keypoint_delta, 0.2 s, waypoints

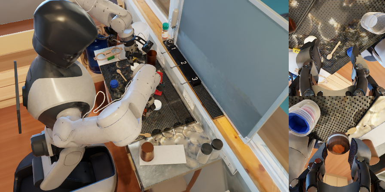R 10 937 647, 0 100 1, 75 0 -66, 42. L -53 885 953, 24 97 -11, -42 0 -91, 55. Camera 1082, 0 78 62, 100 0 0

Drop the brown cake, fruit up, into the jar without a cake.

R483497533532500472469500528 L494497537510498500505498492
